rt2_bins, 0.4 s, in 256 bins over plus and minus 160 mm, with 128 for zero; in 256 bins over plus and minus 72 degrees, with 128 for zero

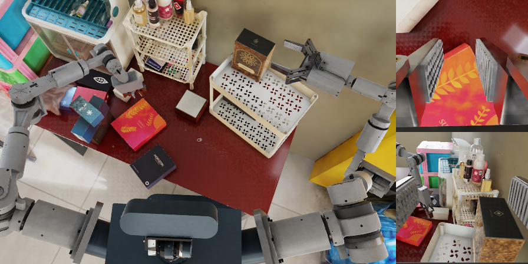R 487 -262 542, 48 87 -15, 88 -47 7, 74. L 558 239 94, 16 -5 -99, 29 -95 10, 28. Camera -40 -48 1334, 33 1 -94, 4 -100 0

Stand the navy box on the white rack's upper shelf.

0 122 177 92 117 121 140 14 128 128 128 128 128 128 161
